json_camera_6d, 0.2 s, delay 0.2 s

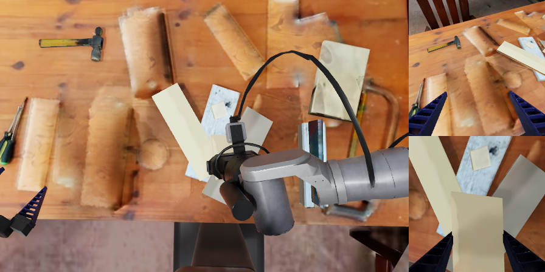R 64 56 718, -16 -20 97, 98 -11 14, 73. L -391 96 562, 33 -70 63, 92 38 -7, 103. Camera 833, -4 -8 -100
{"right": {"position": [0.064, 0.056, 0.718], "rotation": [-0.079, -0.973, -0.216, 0.984, -0.112, 0.141], "gripper": 0.073}, "left": {"position": [-0.391, 0.096, 0.562], "rotation": [0.195, -0.607, -0.770, 0.922, 0.380, -0.067], "gripper": 0.103}}

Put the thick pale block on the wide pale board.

{"right": {"position": [0.065, 0.030, 0.698], "rotation": [-0.061, -0.970, -0.235, 0.986, -0.096, 0.139], "gripper": 0.033}, "left": {"position": [-0.391, 0.096, 0.562], "rotation": [0.195, -0.607, -0.770, 0.922, 0.380, -0.067], "gripper": 0.103}}
